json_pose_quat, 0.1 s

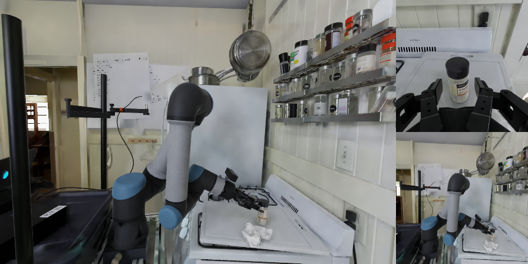R 498 -52 129, 89 -14 -43, -15 -99 -1, 49. Camera 123 -646 461, 21 98 -7, 98 -20 4
{"arm": {"position": [0.498, -0.052, 0.129], "rotation": [0.038, 0.843, -0.067, 0.533], "gripper": 0.049}}

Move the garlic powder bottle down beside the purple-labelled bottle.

{"arm": {"position": [0.491, -0.060, 0.174], "rotation": [0.041, 0.838, -0.070, 0.540]}}
